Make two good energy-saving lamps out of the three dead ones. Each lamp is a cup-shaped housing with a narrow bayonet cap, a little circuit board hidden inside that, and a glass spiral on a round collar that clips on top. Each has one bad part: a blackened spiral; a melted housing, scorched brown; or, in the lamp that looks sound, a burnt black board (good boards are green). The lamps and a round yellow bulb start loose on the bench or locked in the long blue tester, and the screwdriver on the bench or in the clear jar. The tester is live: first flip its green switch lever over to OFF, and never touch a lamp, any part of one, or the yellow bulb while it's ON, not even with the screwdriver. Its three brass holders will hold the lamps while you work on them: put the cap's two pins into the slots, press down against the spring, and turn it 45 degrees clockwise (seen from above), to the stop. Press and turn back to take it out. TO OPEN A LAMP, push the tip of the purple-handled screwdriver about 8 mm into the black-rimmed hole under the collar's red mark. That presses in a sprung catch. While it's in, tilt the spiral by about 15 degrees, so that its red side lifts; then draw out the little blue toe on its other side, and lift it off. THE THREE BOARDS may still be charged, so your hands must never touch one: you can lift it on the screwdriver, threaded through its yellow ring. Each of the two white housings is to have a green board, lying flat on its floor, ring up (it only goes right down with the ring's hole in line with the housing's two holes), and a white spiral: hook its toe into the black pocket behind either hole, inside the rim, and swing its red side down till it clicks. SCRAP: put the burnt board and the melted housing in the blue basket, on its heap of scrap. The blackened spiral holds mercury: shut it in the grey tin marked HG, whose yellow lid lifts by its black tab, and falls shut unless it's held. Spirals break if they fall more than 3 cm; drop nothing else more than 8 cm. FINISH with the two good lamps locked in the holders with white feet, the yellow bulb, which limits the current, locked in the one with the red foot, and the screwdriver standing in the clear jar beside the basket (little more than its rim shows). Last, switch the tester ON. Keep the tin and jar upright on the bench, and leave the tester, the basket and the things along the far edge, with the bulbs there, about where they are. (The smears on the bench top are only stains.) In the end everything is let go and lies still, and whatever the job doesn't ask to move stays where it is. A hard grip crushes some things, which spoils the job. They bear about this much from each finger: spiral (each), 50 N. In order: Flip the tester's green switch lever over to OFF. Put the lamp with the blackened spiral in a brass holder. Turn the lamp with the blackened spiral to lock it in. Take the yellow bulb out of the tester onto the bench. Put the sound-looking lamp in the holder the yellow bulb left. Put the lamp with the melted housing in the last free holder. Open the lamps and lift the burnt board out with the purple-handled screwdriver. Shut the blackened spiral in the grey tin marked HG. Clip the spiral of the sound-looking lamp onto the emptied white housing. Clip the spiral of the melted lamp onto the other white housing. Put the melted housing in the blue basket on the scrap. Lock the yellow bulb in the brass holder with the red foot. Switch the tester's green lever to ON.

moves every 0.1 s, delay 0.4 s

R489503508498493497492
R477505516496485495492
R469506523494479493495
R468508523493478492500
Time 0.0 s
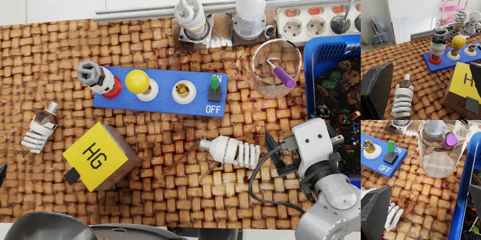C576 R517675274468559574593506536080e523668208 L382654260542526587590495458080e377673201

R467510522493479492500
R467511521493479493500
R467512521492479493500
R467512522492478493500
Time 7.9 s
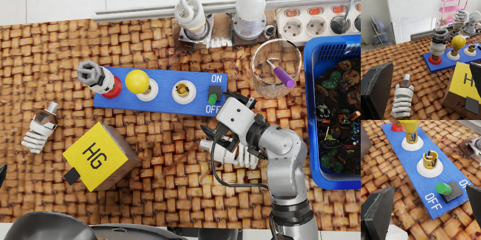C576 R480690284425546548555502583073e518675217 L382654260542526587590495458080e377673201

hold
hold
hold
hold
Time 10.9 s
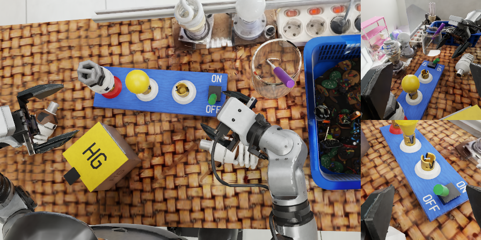C576 R480690285425545549556501583073e517675217 L425651280593516533532509406080e381675236

L541507491511519516500e510479525
L538510490511518516500e511478523
L535512489512517517500e511476522
L531514489513516518500e511474520
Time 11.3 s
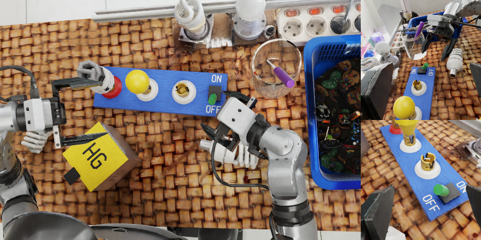C576 R480690285425545549556501583073e517675217 L441651279596527511505522402080e384670246

L527517490513516519500e511472519
L522519493513515520500e511472516
L517521495514513521500e511471514
L511522498515512521500e511471512
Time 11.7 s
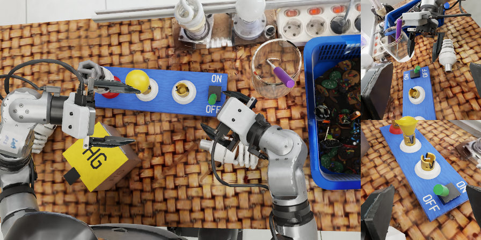C576 R480690285425545549556501583073e517675217 L454655275589545495479532408080e387662254

L507523500515511521500e510471509
L502522504515510520500e510471507
L497521508515508521500e509471505
L492519511515507520500e509471503
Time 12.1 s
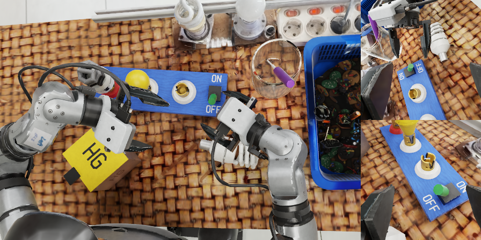C576 R480690285425545549556501583073e517675217 L461661272576564488457536417080e391654259

L488517515515506520500e509471501
L485515517514505520500e508472500
L481512521514503520500e508473498
L478508523514503519500e507473497
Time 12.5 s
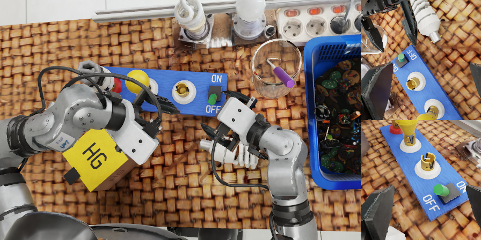C576 R480690285425545549556501583073e517675217 L461671272552585492435533431080e394643262

L476505524514502518500e506474495
L475501525514501518500e506475494
L473498526514500517500e505477493
L472494526513500516500e504478493
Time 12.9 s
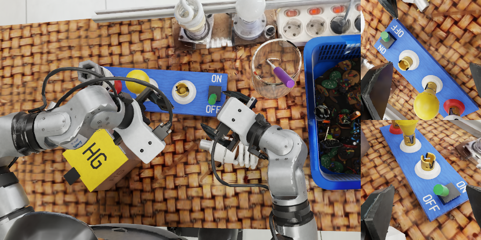C576 R480690285425545549556501583073e517675217 L454678277528596503424524440080e397633262

L472492524512500515500e503479492
L471489524512498514500e503480491
L472486523511498513500e502482491
L473485522511497511500e502483491
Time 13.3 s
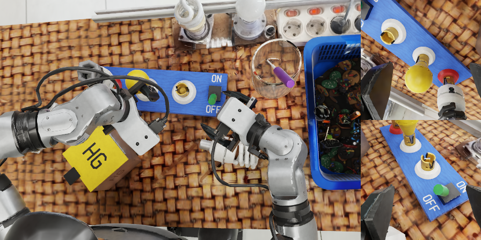C576 R480690285425545549556501583073e517675217 L444680284506599516419514444080e399625260

L475484521510497510500e502485491
L476483519509497509500e502486491
L479483517509498508500e501488492
L482483515508498507500e501489492
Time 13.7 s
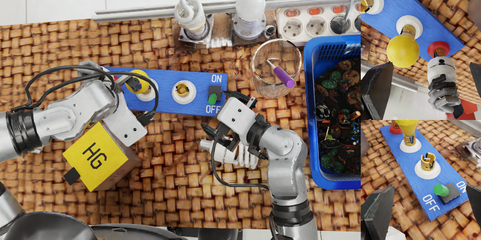C576 R480690285425545549556501583073e517675217 L434678291488596525417504444080e400619258

L485484513508498506500e501490493
L489484511507499504500e501491494
L493486510506499503500e501493495
L497488508505500502500e501495496
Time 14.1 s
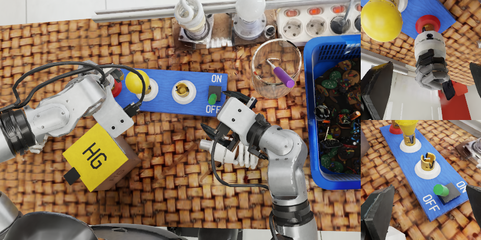C576 R480690285425545549556501583073e517675217 L425675295476592531419499442080e400615255

L500489507504500501500e501496497
L503489506504501500500
L503489506504501499500
L504490506504501499500
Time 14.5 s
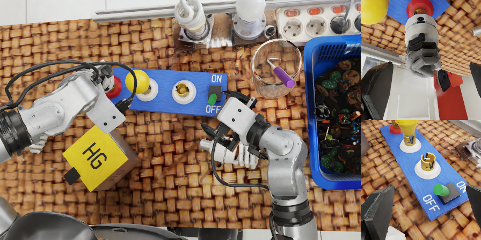C576 R480690285425545549556501583073e517675217 L420673297470589534420496440080e400613254

L504490506504501499500
L503492505504500500500
L502495503
L501497502
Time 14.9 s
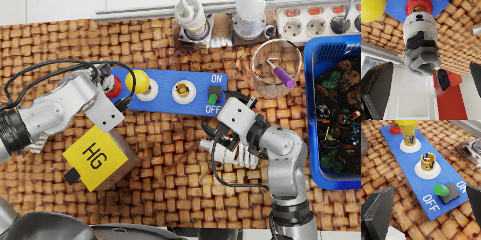C576 R480690285425545549556501583073e517675217 L420673297470589534420496440080e400613254

hold
hold
hold
L499503502500501500489
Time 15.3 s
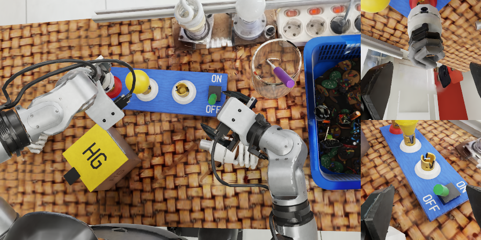C576 R480690285425545549556501583073e517675217 L421671299470588537420498440080e401613254

L498507503500500500489
L497510504499500500493
L496511505
L496511506
L497509504
L497509504
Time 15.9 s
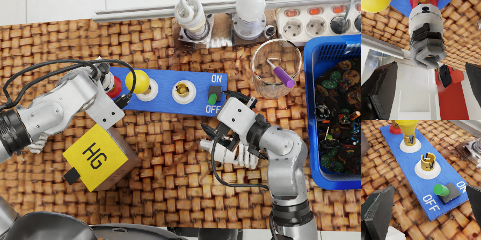C576 R480690285425545549556501583073e517675217 L421672299470588538420498440071e401613254

L496509504
L496511505
L496511505
L496511505
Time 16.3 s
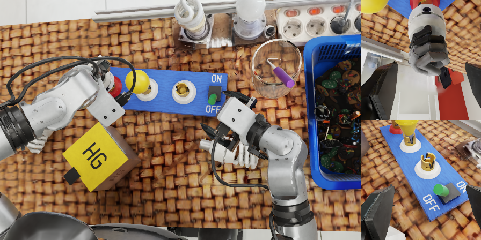C576 R480690285425545549556501583073e517675217 L420675301470588537420498440070e401615255

L497508503
L497508503
L497509504500500500500
L496511505
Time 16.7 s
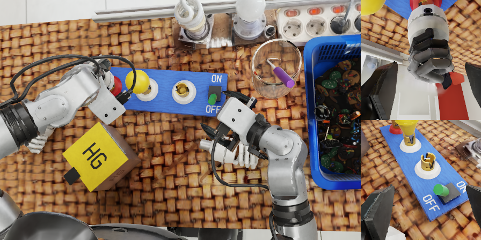C576 R480690285425545549556501583073e517675217 L419678302470588537420498440070e401617257

L496511505
L496511505
L497508503
L497505502500501500470
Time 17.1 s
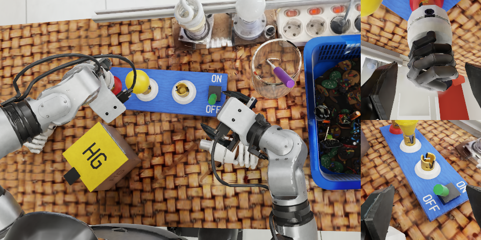C576 R480690285425545549556501583073e517675217 L418681304471588537420499440070e401618258

L498502500500501500470
L498502500500500500480
L498502499499500500488
L499502499499500500488
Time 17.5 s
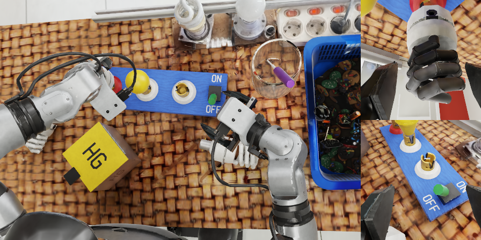C576 R480690285425545549556501583073e517675217 L417683305471588537420499440065e401620259

L499502499499500500488
L499502499
hold
L499504499
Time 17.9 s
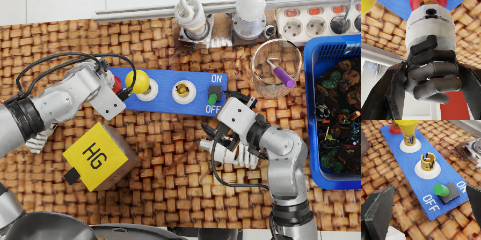C576 R480690285425545549556501583073e517675217 L417683305471588538420499441053e401620259

L499507499
L499506499500491500490
L499504499500483500490
L498504498500476500490
L499504497499475499490
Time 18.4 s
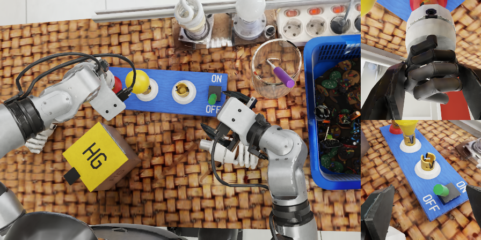C576 R480690285425545549556501583073e517675217 L417684305472588538419499441053e401620259

L500504497499475499490
L500504497499476499490
L500504497499476499490
L500504497499476499490
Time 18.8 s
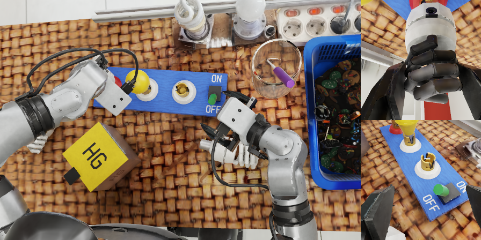C576 R480690285425545549556501583073e517675217 L417684305464587533432499427053e405622260

L500504497499476498490
L501504497499476498490
L501504497499476498490
L501503497499475499490
